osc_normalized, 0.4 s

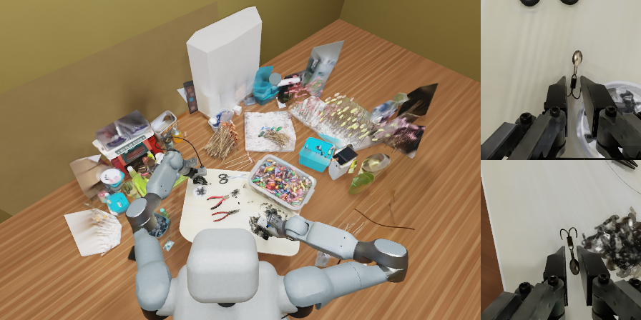R 348 -119 49, 24 54 -81, 91 -42 0, 12. L 656 148 11, 6 -47 -88, -99 -12 0, 14. Camera -122 -34 1370, 57 -1 -82, -2 -100 0

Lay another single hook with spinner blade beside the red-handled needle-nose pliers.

[0.004, -0.002, 0.000, 0.000, 0.000, 0.000, 1.00, -0.003, 0.002, 0.105, -0.003, -0.003, 0.001, 1.00]
